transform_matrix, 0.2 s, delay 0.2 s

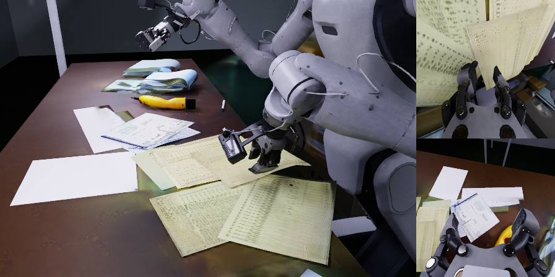R 562 -340 250, 80 24 -55, 28 -96 -2, 121. L 324 123 48, 13 -41 -90, 15 -89 42, 32. Camera 585 811 433, -19 -90 -40, -98 20 0
right matrix: 0.536 0.275 0.798 0.562 0.138 -0.961 0.239 -0.340 0.833 -0.018 -0.553 0.250; gripper: 0.121
left matrix: 0.980 0.146 0.132 0.324 0.188 -0.894 -0.407 0.123 0.058 0.424 -0.904 0.048; gripper: 0.032

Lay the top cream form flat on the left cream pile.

left matrix: 0.975 0.202 0.094 0.322 0.223 -0.885 -0.408 0.126 0.000 0.419 -0.908 0.017; gripper: 0.000
